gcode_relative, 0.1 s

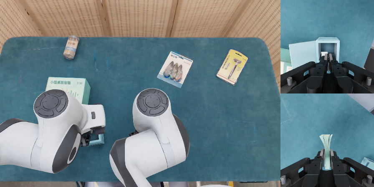R 377 -11 142, -1 0 -100, -62 78 1, 11. L 359 201 146, 0 0 -100, -96 -27 -1, 2. Camera 243 8 859, 37 2 -93, 8 -100 1

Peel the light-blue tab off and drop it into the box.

T1 G91 G1 X0.4 Y0.2 Z0.2 A0.0 B0.0 C0.0 S0.0
T2 G91 G1 X-0.1 Y0.0 Z-5.7 A0.0 B0.0 C0.0 S0.0
